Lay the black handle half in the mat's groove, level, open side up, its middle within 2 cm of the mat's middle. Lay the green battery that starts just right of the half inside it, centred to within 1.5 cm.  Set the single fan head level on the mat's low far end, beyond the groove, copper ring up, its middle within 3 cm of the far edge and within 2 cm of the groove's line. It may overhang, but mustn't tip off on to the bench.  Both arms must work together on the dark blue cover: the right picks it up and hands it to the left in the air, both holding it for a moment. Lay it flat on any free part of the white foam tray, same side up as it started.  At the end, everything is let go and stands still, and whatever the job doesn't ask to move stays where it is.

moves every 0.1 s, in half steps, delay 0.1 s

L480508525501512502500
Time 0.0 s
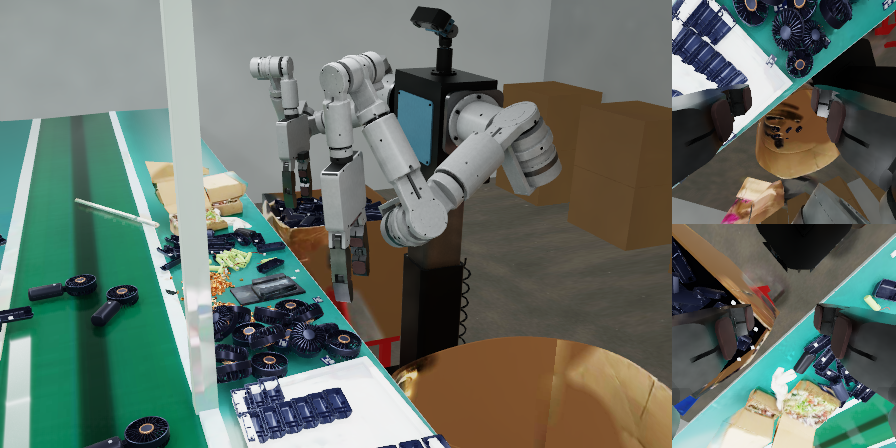C520 R471682819508600497455500411101e468638867 L509657599510599504537493593102e543615583

L461514548500524504500
L439524575498536507500e480486514
L423530594497546508500e471484524
L426532596497548508500
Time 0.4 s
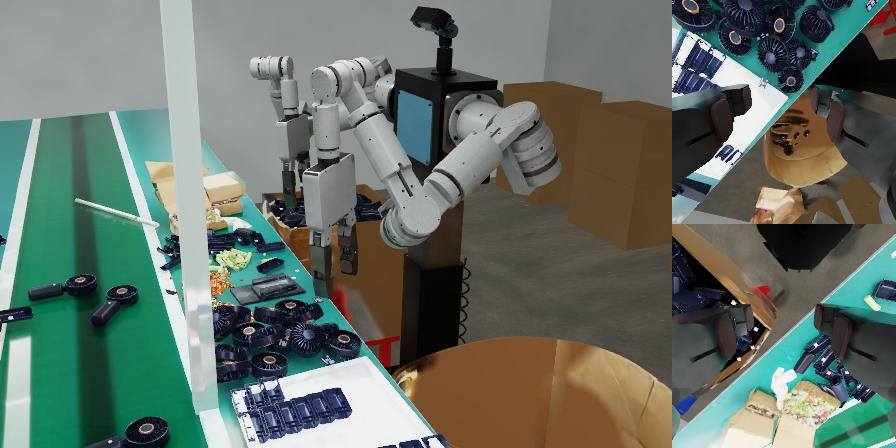C520 R471682819508600497455501411101e468638867 L498662613506600503556494582102e539615587

L424532603501550508500
L430534607505552507500
L436534611507552506500
L445536614514554508500
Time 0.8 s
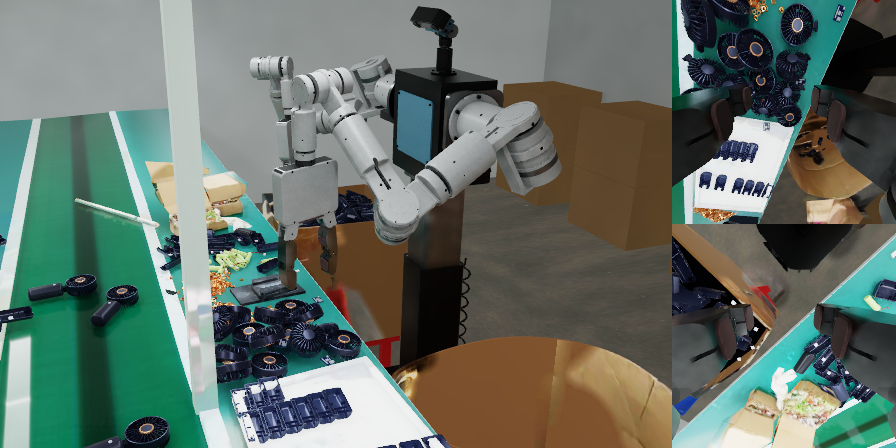C520 R471682819508600497455501411101e468638867 L482669637501600505584497554102e532615597

L452536620520558507500e483524550
L463550609520552507500e491538544
L469562607521548509500
L481576567513530506500
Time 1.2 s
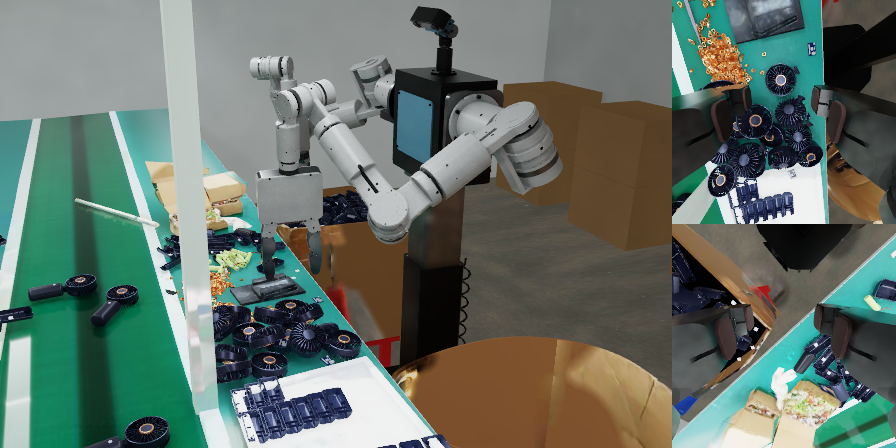C520 R471682819508600497455501411101e468638867 L471678663498598521599499514102e528620607

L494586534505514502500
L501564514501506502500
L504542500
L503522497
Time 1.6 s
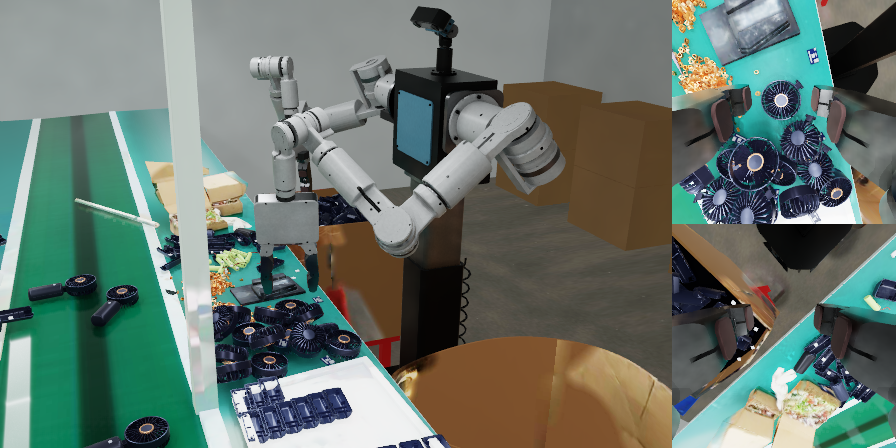C520 R471682819508600497455501411101e468638867 L470694671499596526600500503102e531630609

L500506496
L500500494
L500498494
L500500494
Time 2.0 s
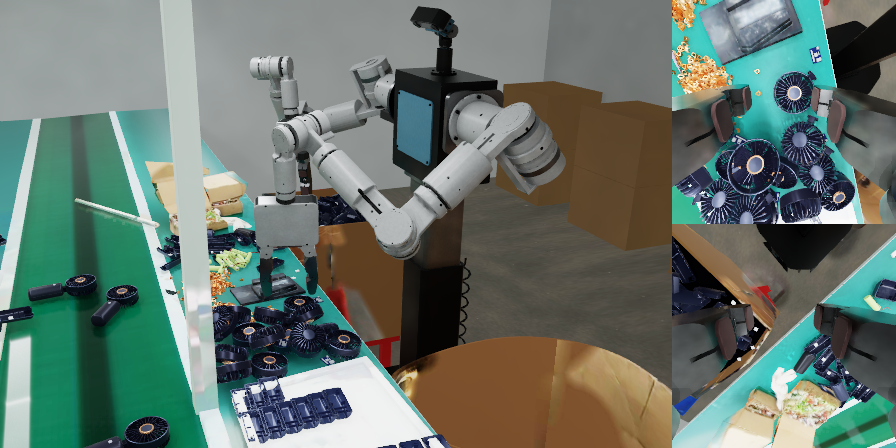C520 R471682819508600497455501411101e468638867 L470695671498596526600501503102e532630609

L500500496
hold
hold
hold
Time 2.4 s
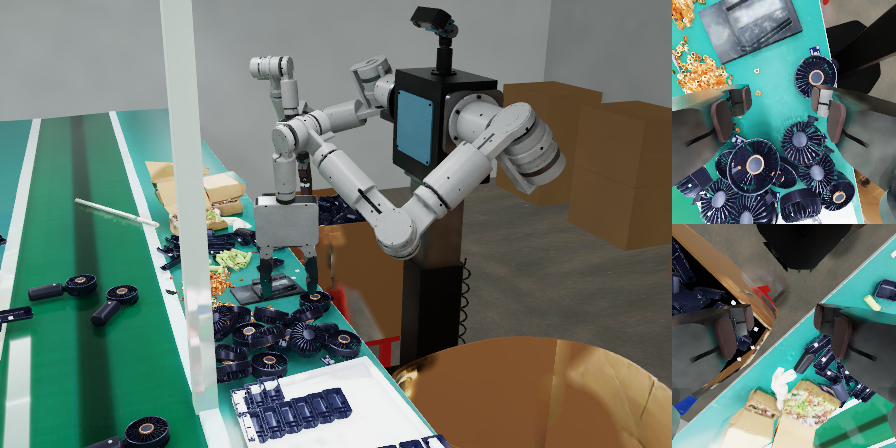C520 R471682819508600497455501411101e468638867 L470695671498597526600501503102e532630609

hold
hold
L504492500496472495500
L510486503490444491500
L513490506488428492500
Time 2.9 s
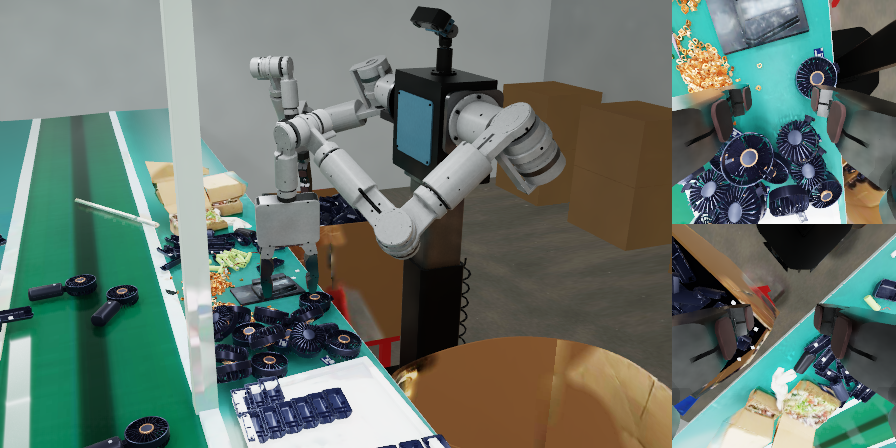C520 R471682819508600497455501411101e468638867 L470694670497597523598498520102e532631610

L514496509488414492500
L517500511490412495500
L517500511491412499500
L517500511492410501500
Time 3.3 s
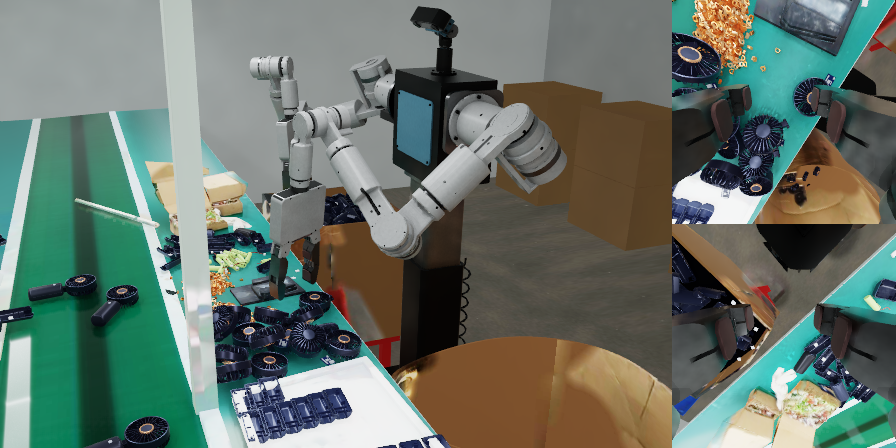C520 R471682819508600497455501411101e468638867 L473693671491599510564498577102e531636619

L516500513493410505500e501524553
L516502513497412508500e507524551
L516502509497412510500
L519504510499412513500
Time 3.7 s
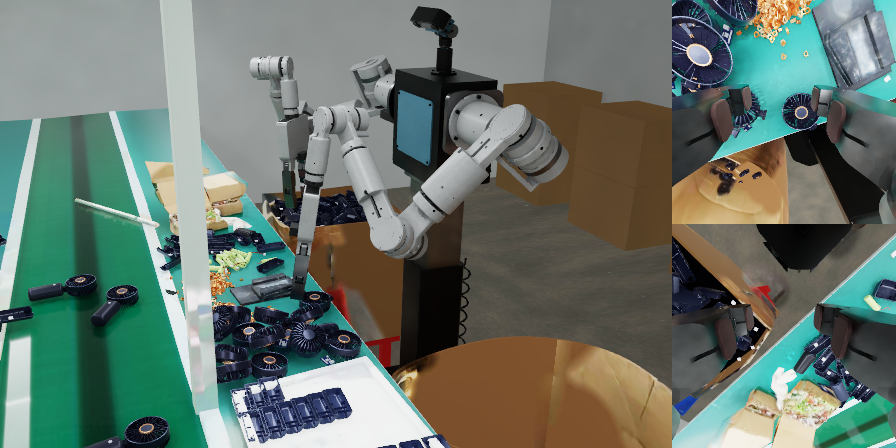C520 R471682819508600497455501411101e468638867 L476693672485599497497503600102e532642632

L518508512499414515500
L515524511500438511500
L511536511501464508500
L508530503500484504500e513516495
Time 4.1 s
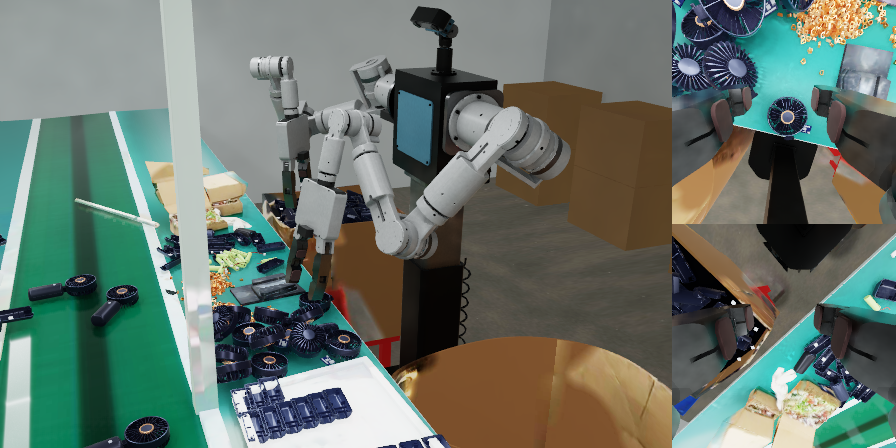C520 R471682819508600497455501411101e468638867 L479696673481597487444500583102e537649644

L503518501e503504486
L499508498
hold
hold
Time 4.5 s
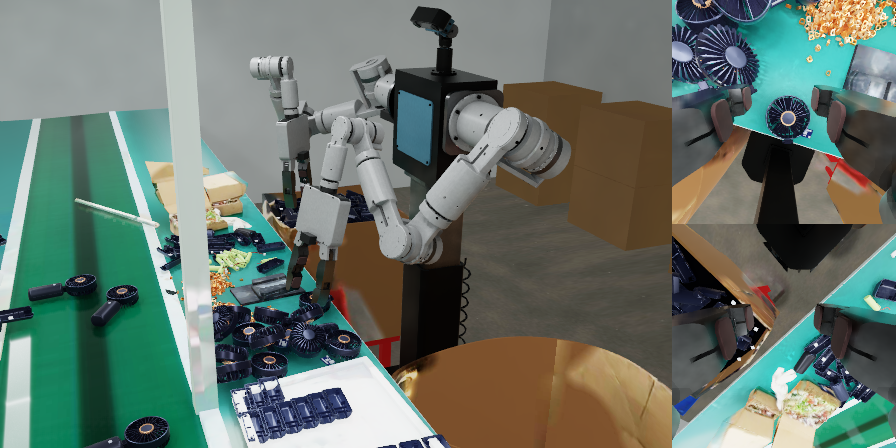C520 R471682819508600497455501411101e468638867 L480700673480597485441500581102e538651644

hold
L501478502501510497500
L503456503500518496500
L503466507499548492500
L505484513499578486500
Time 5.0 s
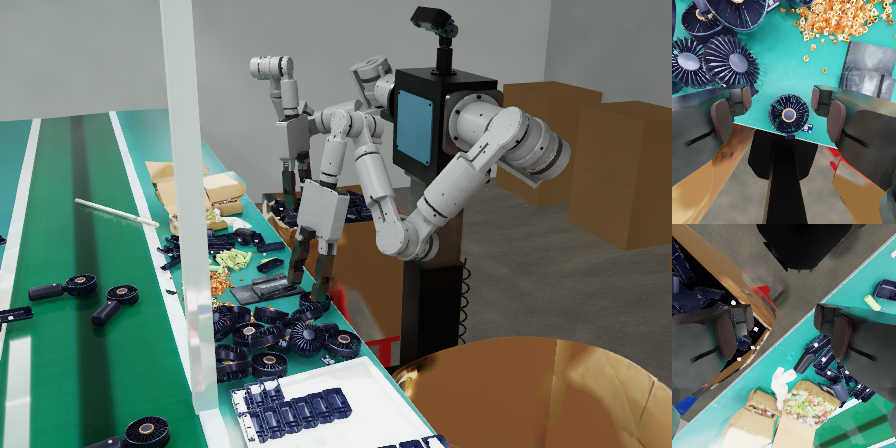C520 R471682819508600497455501411101e468638867 L480695674482598488452502588102e536649642

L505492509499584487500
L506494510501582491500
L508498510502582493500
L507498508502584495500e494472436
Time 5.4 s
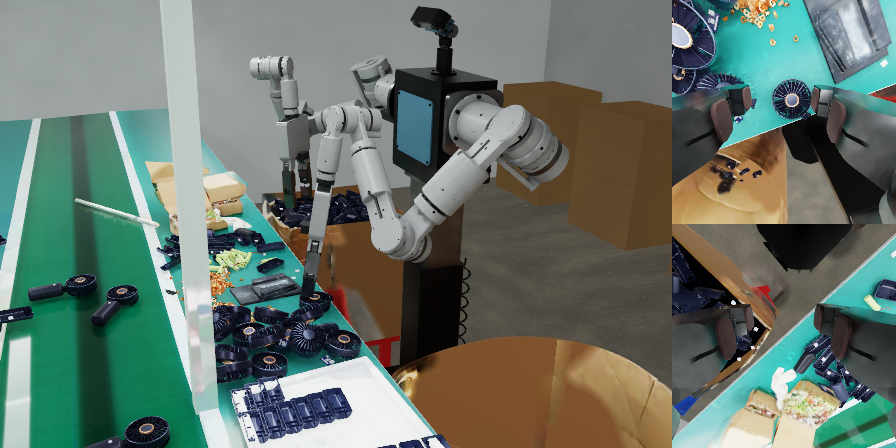C520 R471682819508600497455501411101e468638867 L483694678486599499516504599102e533643631

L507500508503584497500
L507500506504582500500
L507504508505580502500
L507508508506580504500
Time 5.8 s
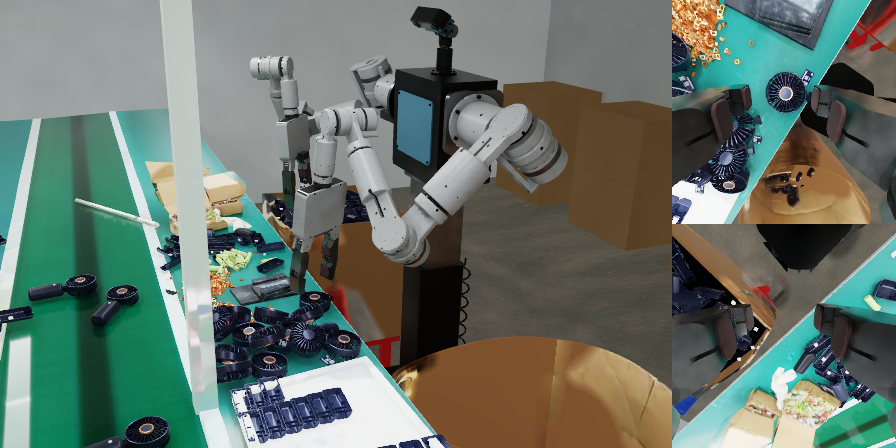C520 R471682819508600497455501411101e468638867 L485694681490599510574500567102e533639619

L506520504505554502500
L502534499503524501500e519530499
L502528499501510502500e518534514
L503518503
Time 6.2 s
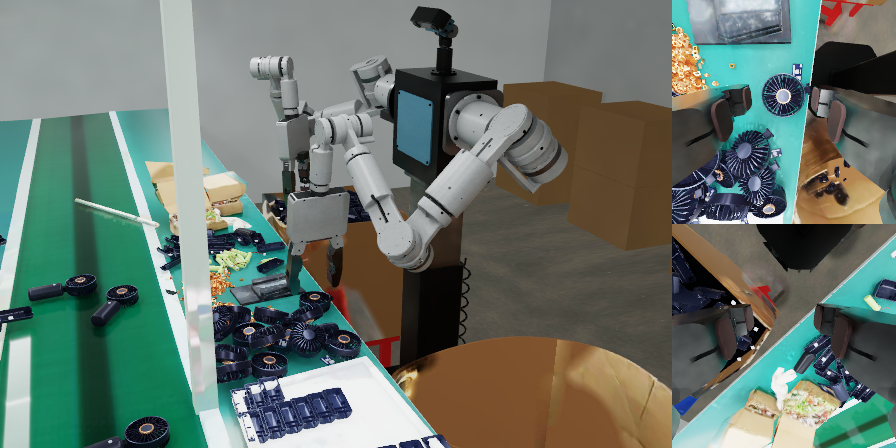C520 R471682819508600497455501411101e468638867 L485698682493598517593501537102e535639614

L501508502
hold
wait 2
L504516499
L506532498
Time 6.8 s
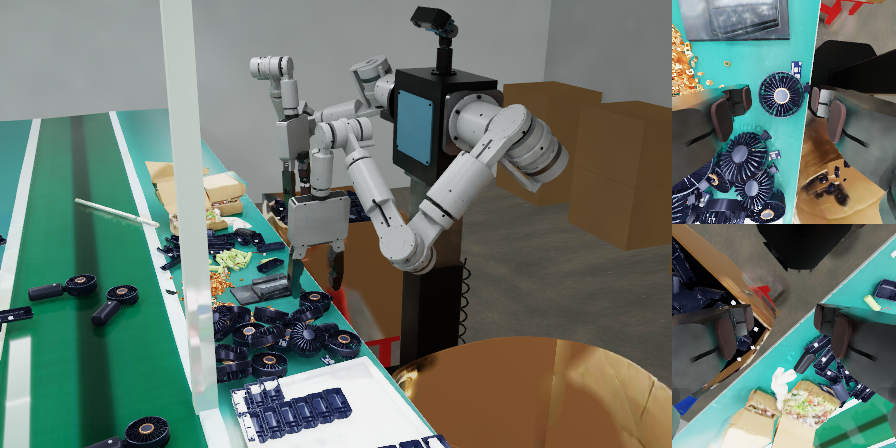C520 R471682819508600497455501411101e468638867 L486700682492598517593501537102e537642615

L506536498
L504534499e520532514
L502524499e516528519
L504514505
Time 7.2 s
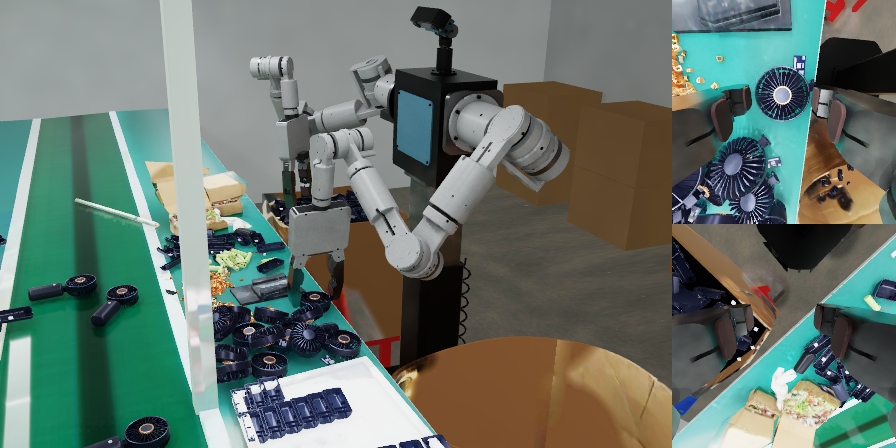C520 R471682819508600497455501411101e468638867 L486707682492598517593501537102e540647615

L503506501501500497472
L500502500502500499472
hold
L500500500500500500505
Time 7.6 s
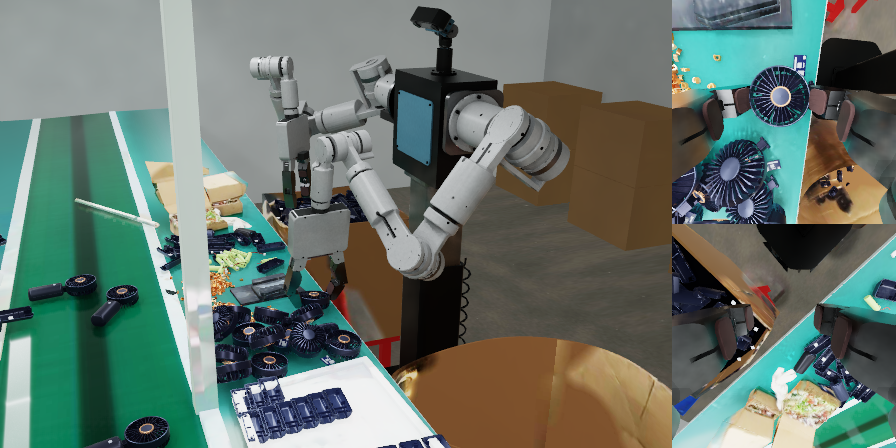C520 R471682819508600497455501411101e468638867 L486708682492598517593501537074e541648616

hold
L500500500500500500507
hold
L500500500500500500505
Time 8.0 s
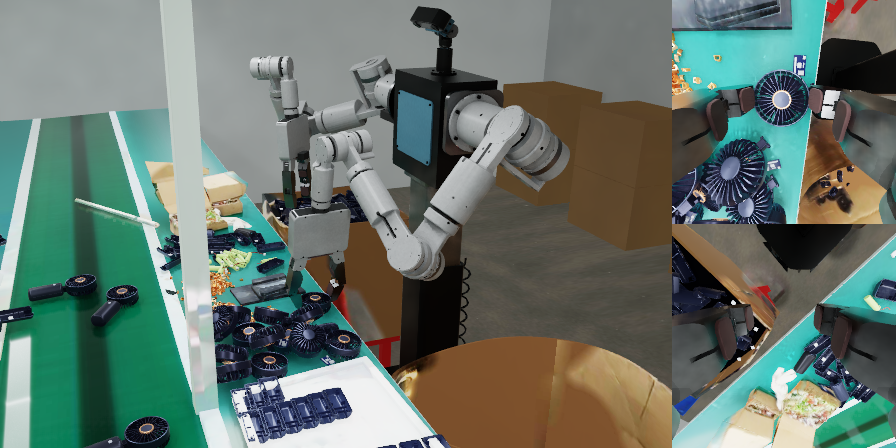C520 R471682819508600497455501411101e468638867 L486708682492598517593501537075e541648616

hold
hold
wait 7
L500472500
L500446500
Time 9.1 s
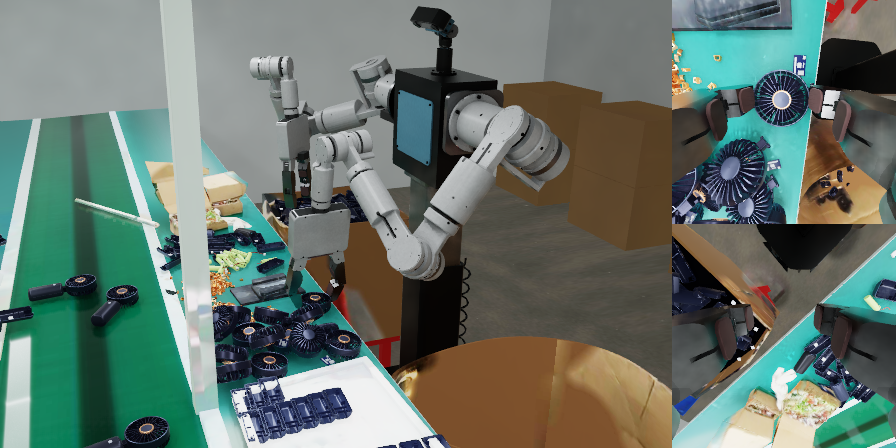C520 R471682819508600497455501411101e468638867 L486707682493598517593500537076e540647616

L472440511500496500500
L448444520500494500500
L422468530500490500500
L403492538500488500500
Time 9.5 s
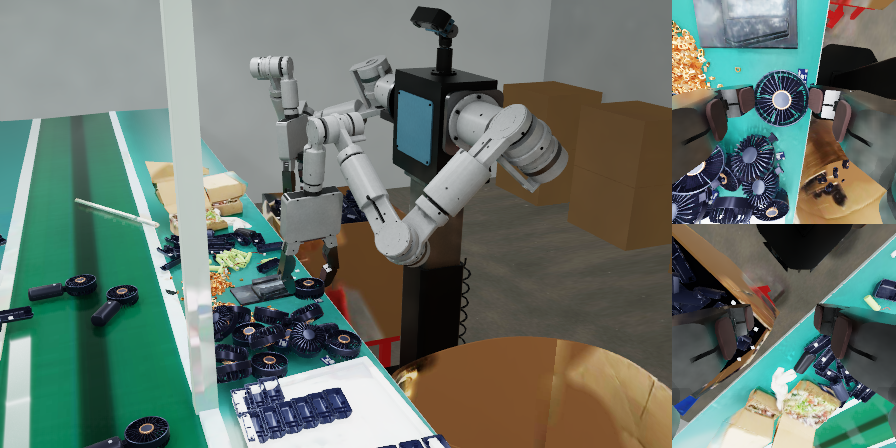C520 R471682819508600497455501411101e468638867 L479697684493598517591500540075e533639621

L399496539498486501500
L399496539498486501500
L400498541500488500500
L401498538500486500500e464418544
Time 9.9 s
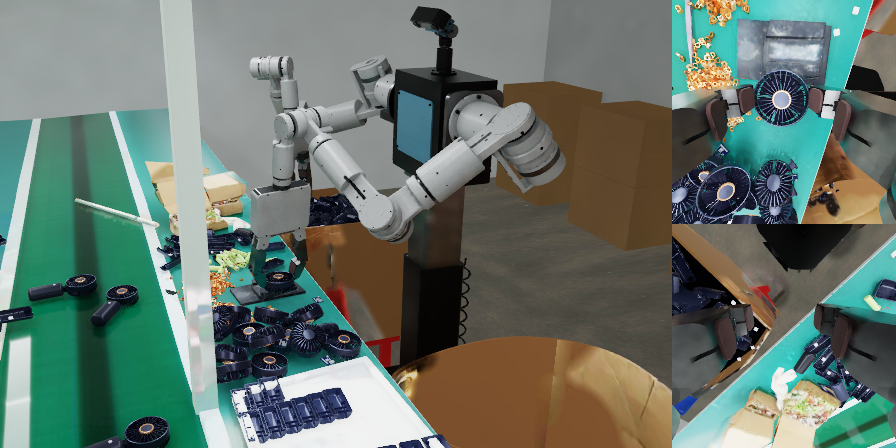C520 R471682819508600497455501411101e468638867 L457696693492598516587499549075e524627632

L401496538500486500500e466406550
L401496532498486501500
L428508526500490500500
L456520519500494500500
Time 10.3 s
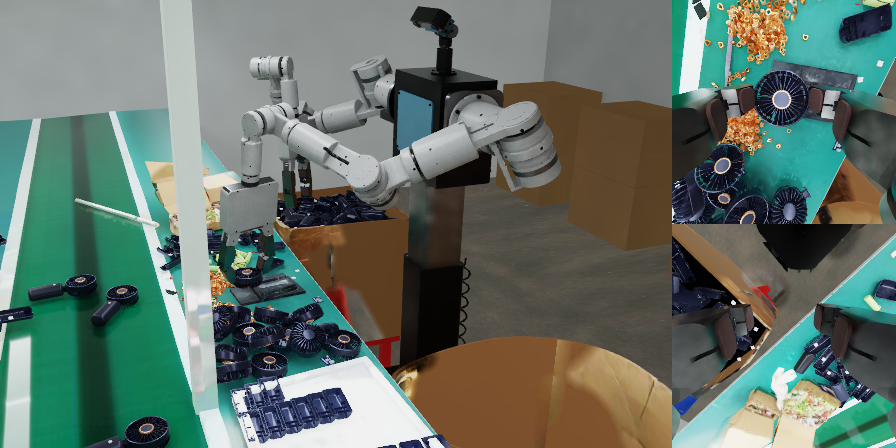C520 R471682819508600497455501411101e468638867 L436697702490598516581499558075e517609644

L477518501
L488510485
L499508498
Le502512499
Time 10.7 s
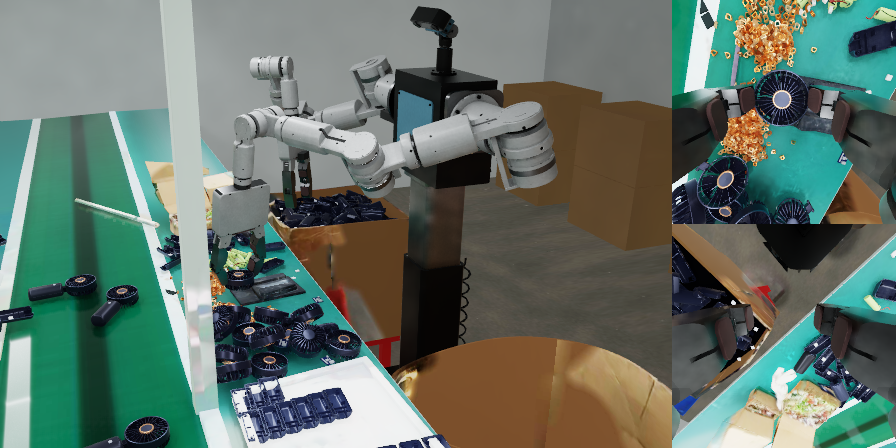C520 R471682819508600497455501411101e468638867 L431700703489598515580500560075e516598647

Le502510499
hold
hold
hold
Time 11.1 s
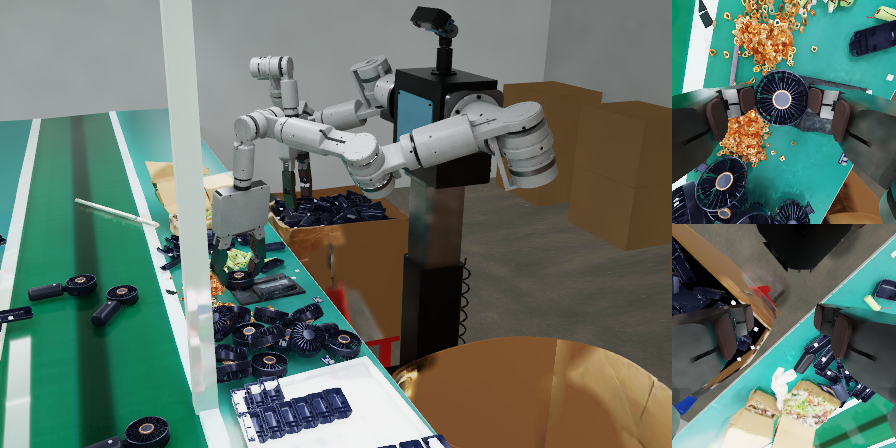C520 R471682819508600497455501411101e468638867 L431700703489598515580500560075e516598647

L497512499
L497524497
L499526496e503518501
L500524500
L501512502500500500530
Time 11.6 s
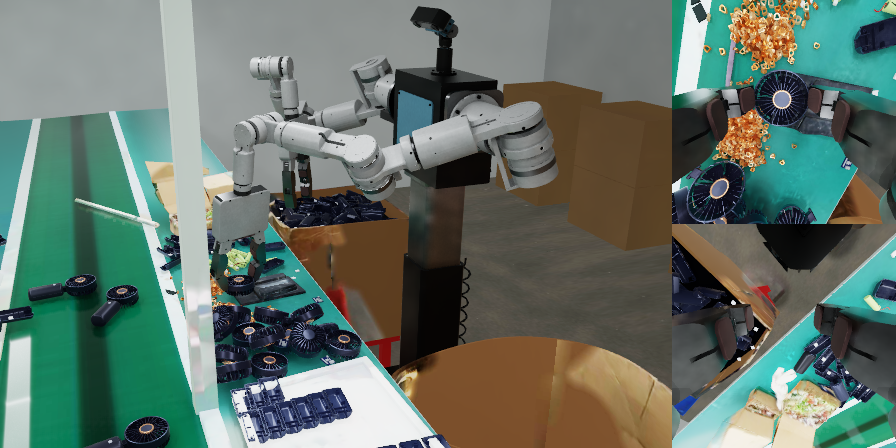C520 R471682819508600497455501411101e468638867 L431704703489598515580500560075e516599647

L500502500500500500530e500506500
L500500500500500500510
hold
hold
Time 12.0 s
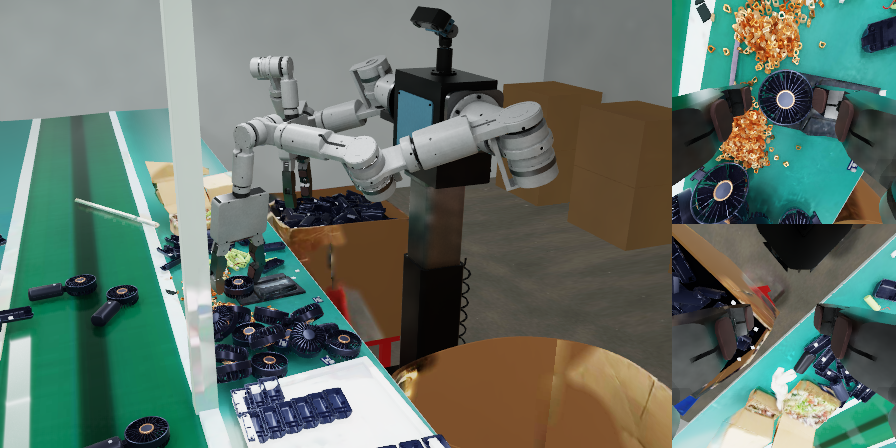C520 R471682819508600497455501411101e468638867 L430705702488598514580501560095e516600647

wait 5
L504498500
L506494500
L510498498
L514504497e505542492
L507504497500500500474e506538500
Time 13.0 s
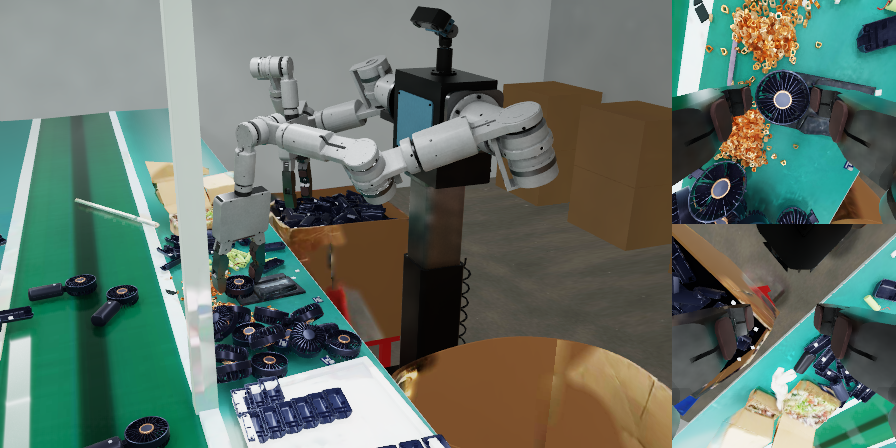C520 R471682819508600497455501411101e468638867 L432704702488598515580501560099e516601645

L505504507502500499473
hold
L500500500500500500506
hold
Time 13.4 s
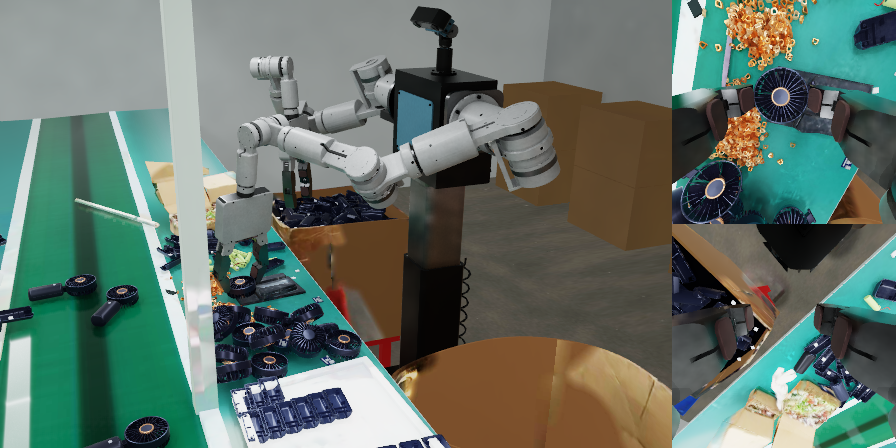C520 R471682819508600497455501411101e468638867 L433705702488598515580500560077e517606645

L500500500500500500505
hold
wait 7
L500482500500492500500
L500462500499486498500
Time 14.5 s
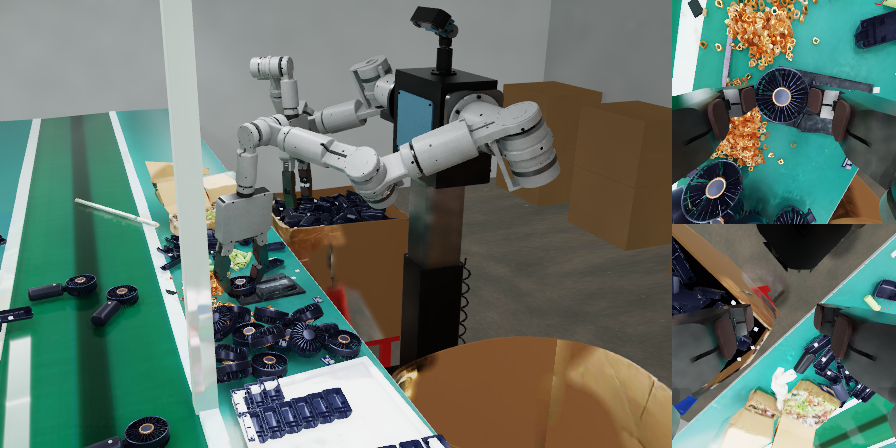C520 R471682819508600497455501411101e468638867 L433704702488598515579500561075e517606645

L496472500499454498500
L492488501500420500500e505528513
L496500500501428502500e507534512
L498504505501440502500
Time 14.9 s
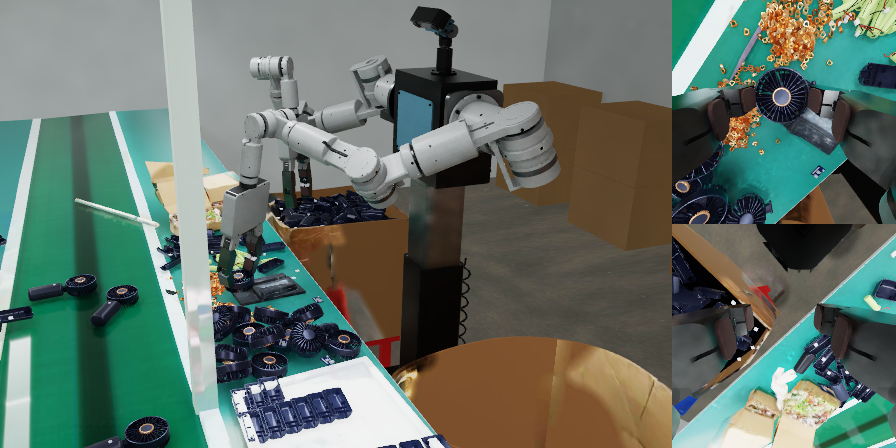C520 R471682819508600497455501411101e468638867 L432700701484598509547500588075e517607646

L498508501500466500500
L500508500500490500500
L501506502
hold
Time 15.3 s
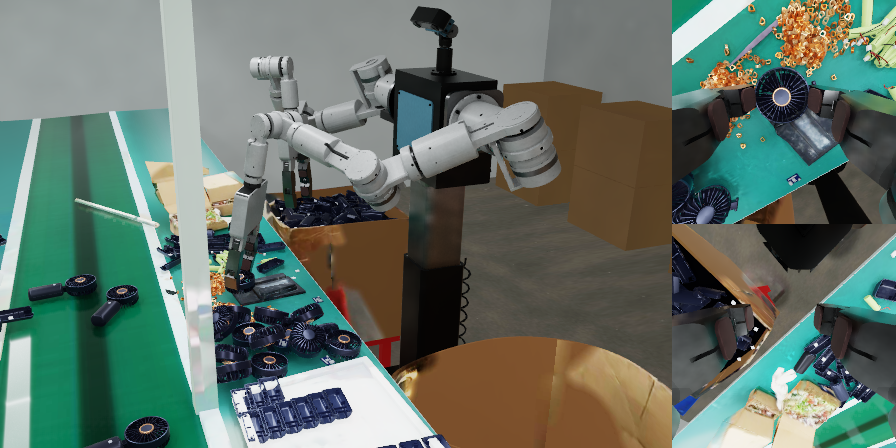C520 R471682819508600497455501411101e468638867 L432701702483598505527499596075e517608647

hold
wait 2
L496508495
L491514493
L494516496
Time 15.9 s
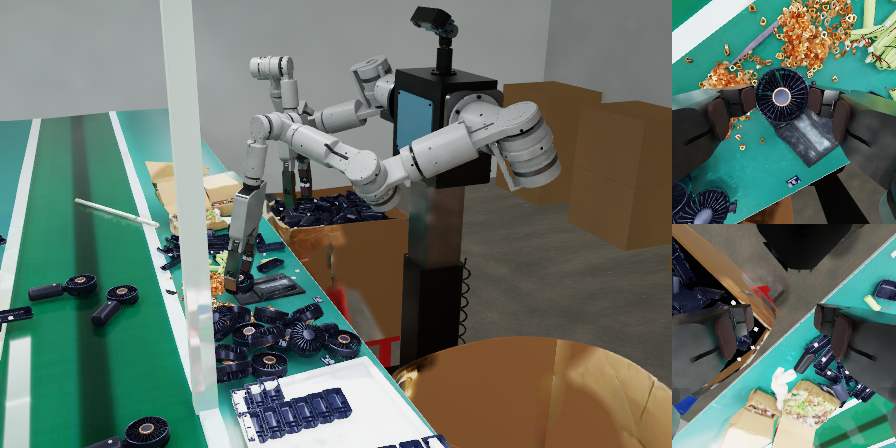C520 R471682819508600497455501411101e468638867 L431702701483598505526499597075e517609647

L499514496
L500508500500500500529
L500502500500500500529
L500500500500500500507
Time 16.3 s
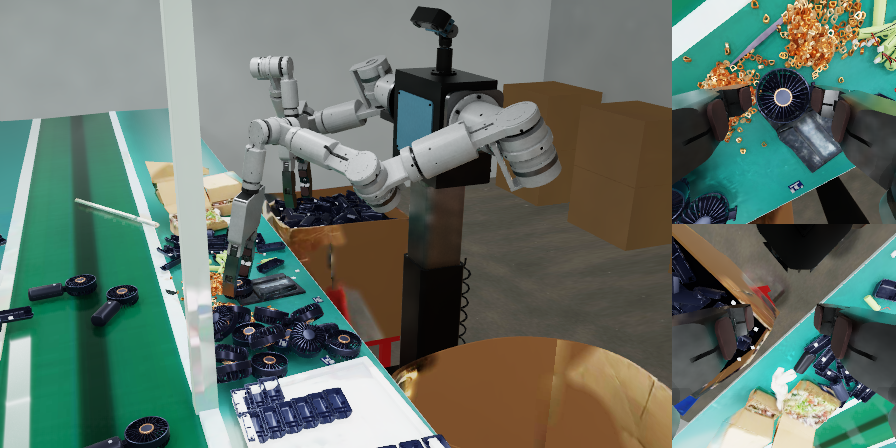C520 R471682819508600497455501411101e468638867 L430704700483598505525500597098e517609647

hold
hold
hold
hold
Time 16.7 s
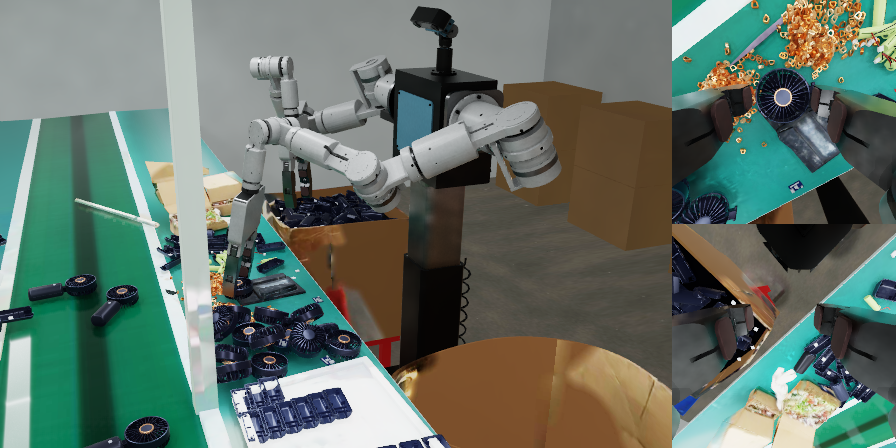C520 R471682819508600497455501411101e468638867 L430704700483598505525500597101e517609647

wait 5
R481506478501520502493 L500470500
R461512455501538504493 L500440500
R449518436500554504494 L511422502500514500500
R441520426500566504489 L524412501500526500500
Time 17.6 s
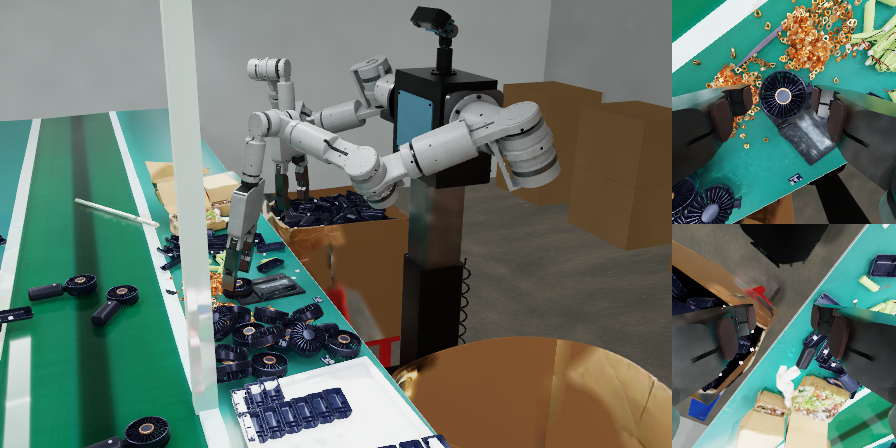C520 R465684813504600496437500423088e467639863 L431697701483598505528500596101e517606646

R454522438500576504496 L553428505500556500500e502510467
R468522450498586505500 L583448509502582499500e506532455
R481522462495586504500e511524474 L596462514506588500494
R488520470493586505500e515526479 L595468508505590502494
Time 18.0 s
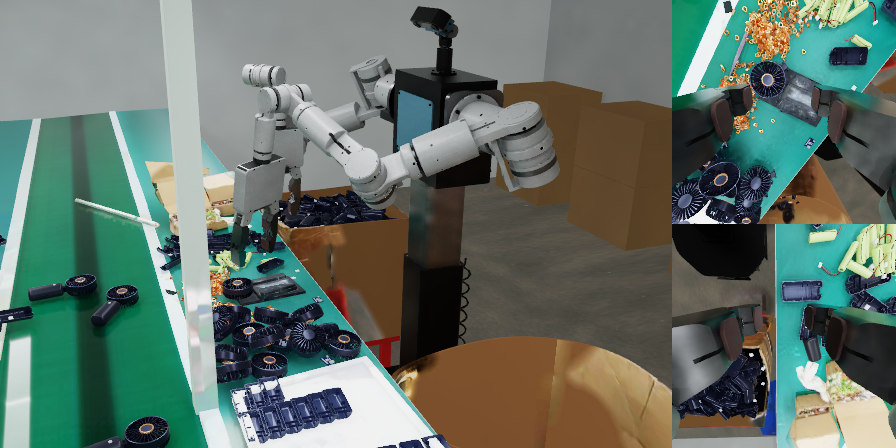C520 R455689800497600495403496475076e467643853 L445682703487598513570499571098e517606638

R491520478491586505500 L595472506508588505500
R496520480491586505500 L595474506512588508500e514536454
R500520483489586504500 L558508501507554506500e515544477
R502520482486586503500 L525540503503520501500
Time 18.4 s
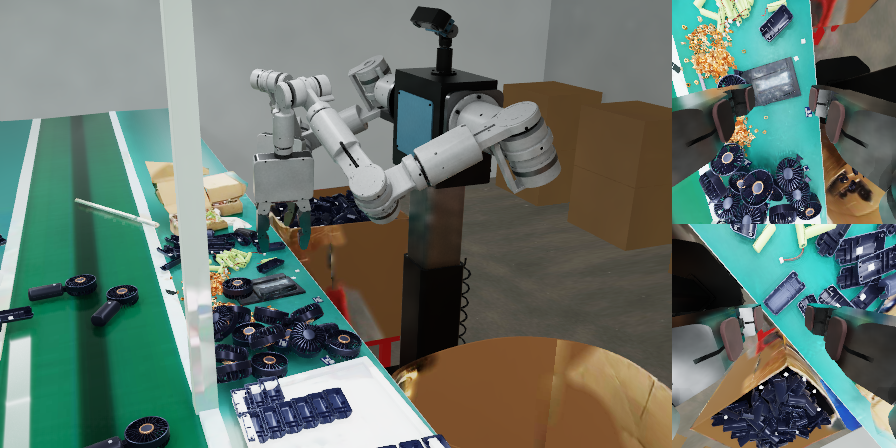C520 R452693796489599494410492544077e471649848 L466677704496597524599501514095e519612627

R502524482484586504500e531532492 L511536502500506500500
R502526482484584504500e533532496 L502520499
R501534491490558502500 L500508500
R503542492492532501500
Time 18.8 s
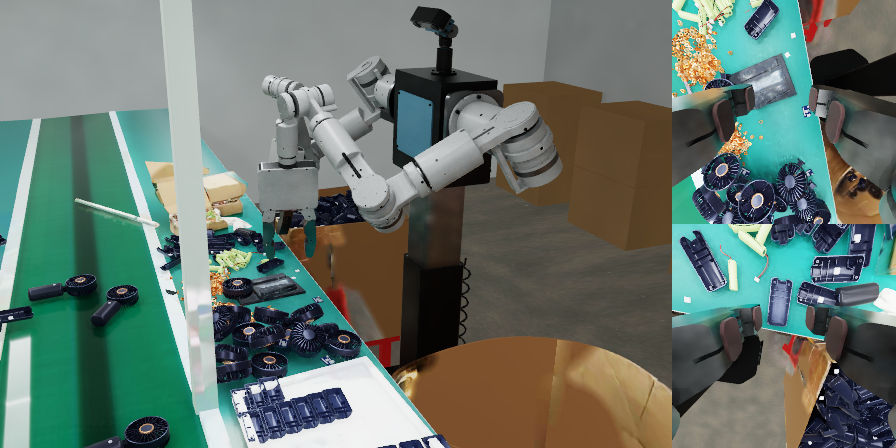C520 R451699793481598493454497589078e478657846 L468683705497597525600501508095e521617626

R504532499496514500500
R500518506
R499508503
hold
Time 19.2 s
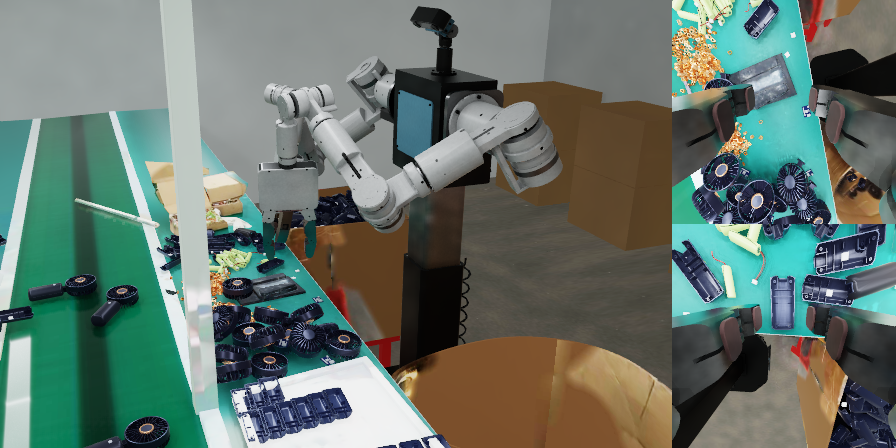C520 R451704791480598492464500593079e481659850 L468683705497597525600501508095e521617626

hold
hold
hold
hold
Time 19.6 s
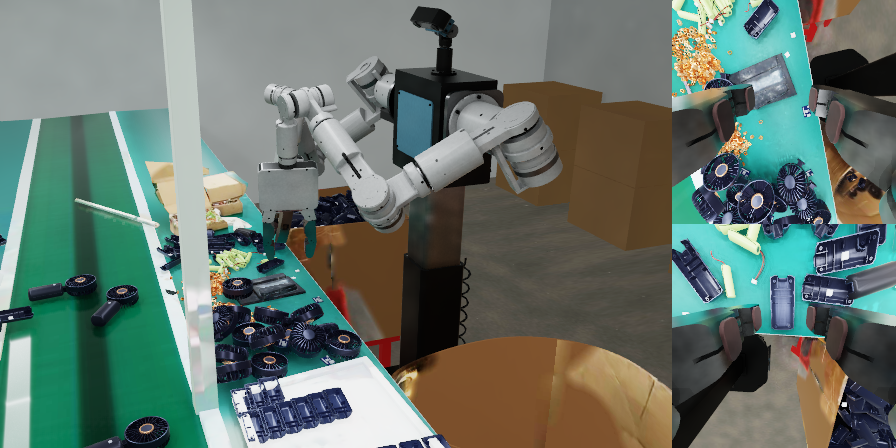C520 R451704791480598492464500593079e481659850 L468683705497597525600501508095e521617626

hold
hold
hold
hold
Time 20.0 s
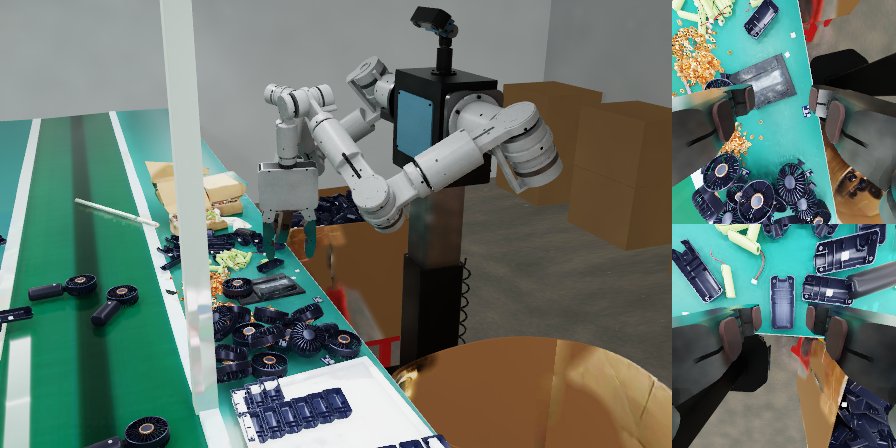C520 R451704791480598492464500593077e481659850 L468683705497597525600501508095e521617626

hold
hold
hold
hold
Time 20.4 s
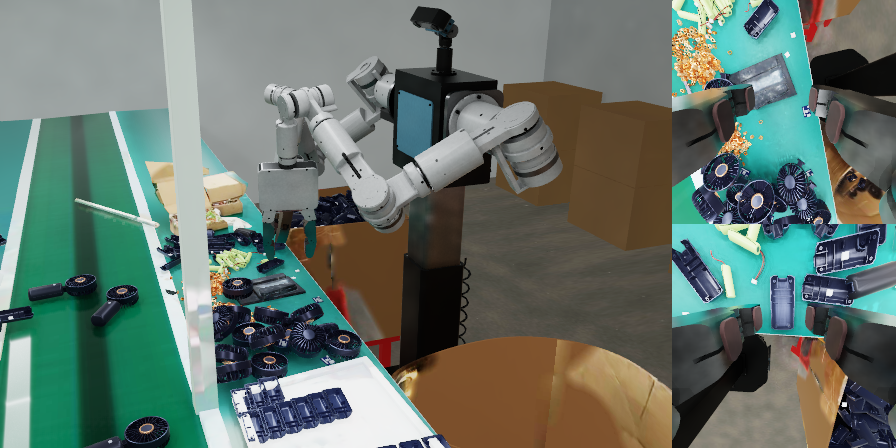C520 R451704791480598492464500593076e481659850 L468683705497597525600501508095e521617626

hold
hold
hold
hold
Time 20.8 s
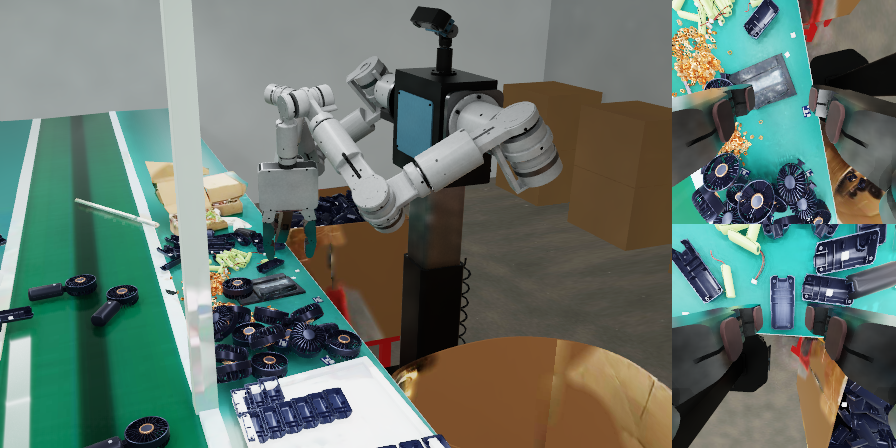C520 R451704791480598492464500593076e481659850 L468683705497597525600501508095e521617626

hold
hold
hold
hold
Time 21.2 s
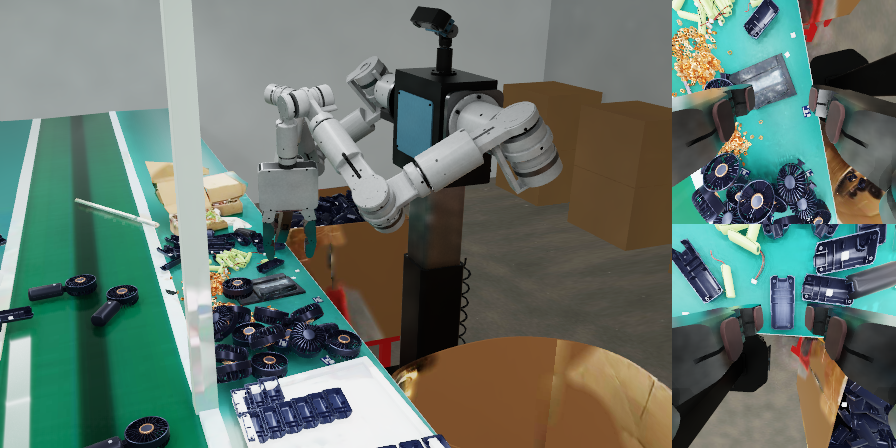C520 R451704791480598492464500593077e481659850 L468683705497597525600501508095e521617626

hold
hold
hold
hold
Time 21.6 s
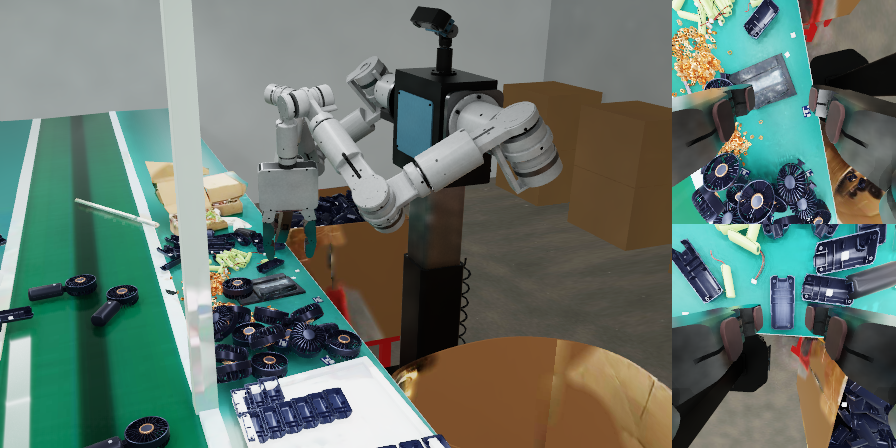C520 R451704791480598492464500593078e481659850 L468683705497597525600501508095e521617626

hold
hold
hold
hold
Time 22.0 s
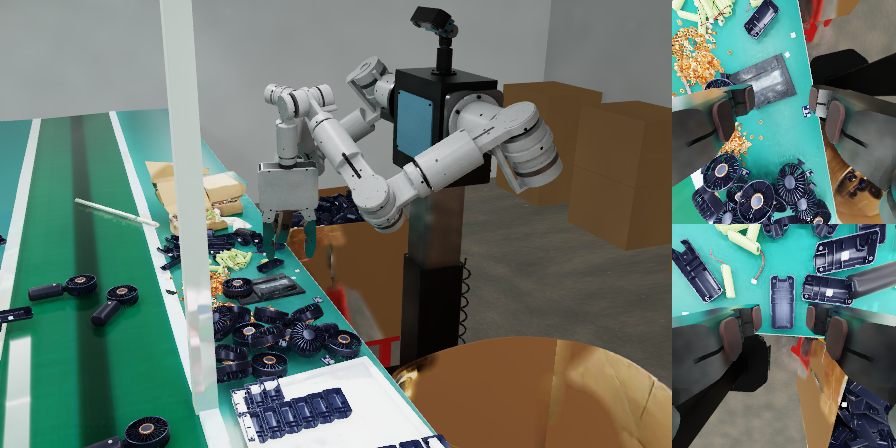C520 R451704791480598492464500593079e481659851 L468683705497597525600501508095e521617626

hold
hold
hold
hold
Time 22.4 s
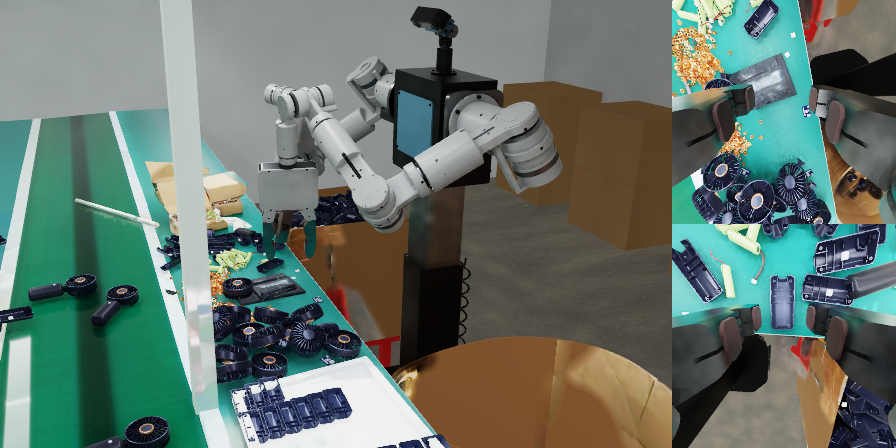C520 R451704791480598492464500593078e481659851 L468683705497597525600501508095e521617626

hold
hold
hold
hold
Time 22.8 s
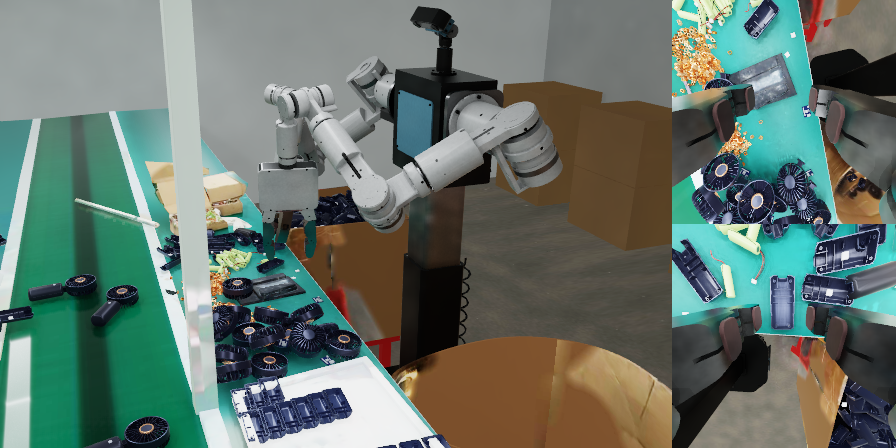C520 R451704791480598492464500593077e481659851 L468683705497597525600501508095e521617626

hold
hold
hold
hold
